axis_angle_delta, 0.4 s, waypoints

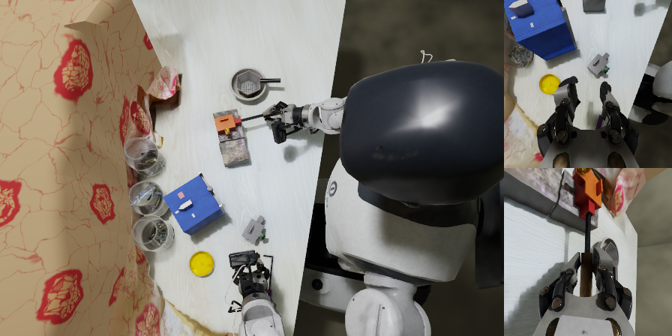R 323 -325 80, 89 -2 -45, 34 -62 71, 23. L 284 174 167, 29 -68 -68, -92 -39 0, 39. Camera 269 191 1206, 6 -27 -96, -98 -20 0

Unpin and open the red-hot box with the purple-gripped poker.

right position: 0.0 0.0 0.0; rotation: 0.24 -0.96 0.17 0.1; gripper: 0.0
left position: -8.8 10.6 -8.7; rotation: -0.05 0.01 -1.00 17.8; gripper: 3.8
